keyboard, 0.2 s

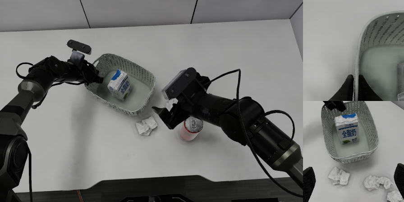R 44 596 214, -54 71 45, 64 0 77, 91. L -190 777 360, 34 87 36, 88 -15 -45, 4. Camera 858, 0 95 32, 100 0 0

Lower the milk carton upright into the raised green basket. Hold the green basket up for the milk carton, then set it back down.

R> r1 L> d1 f5 x4
